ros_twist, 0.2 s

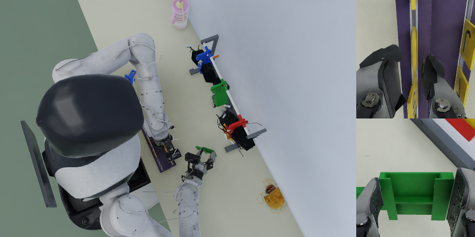R 398 -142 96, 76 63 -14, 62 -66 42, 60. L 213 -30 86, 0 -26 -97, -100 -3 0, 15. Camera 193 -221 1330, 11 23 -97, 92 -40 1

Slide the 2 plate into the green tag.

right_twist: {linear: {x: 0.000, y: 0.000, z: 0.000}, angular: {x: 0.00, y: 0.00, z: 0.00}}
right_gripper: {position: 0.019}
left_twist: {linear: {x: -0.001, y: -0.002, z: -0.002}, angular: {x: -0.01, y: -0.01, z: -0.02}}
left_gripper: {position: 0.000}
